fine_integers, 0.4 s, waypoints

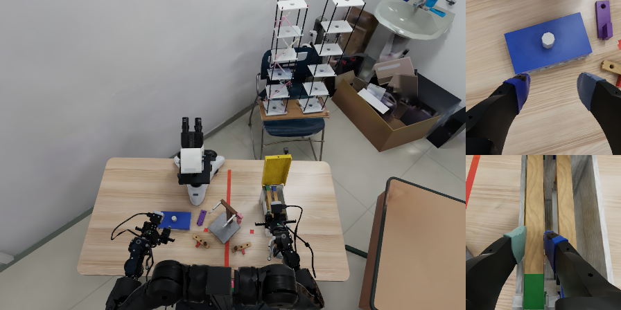R 332 -187 156, 76 8 -64, 12 -99 1, 16. L 256 274 146, 62 -18 -77, -28 -96 -1, 45. Camera -104 -26 1325, 52 1 -85, 3 -100 1
33186,-18702,15613,-28038,-1678,-13134,1590,25561,27379,14575,28403,-4084,10346,4455

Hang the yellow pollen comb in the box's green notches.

33160,-18660,14350,-28022,-1676,-13168,0,25550,27381,14581,28404,-4093,10347,4388
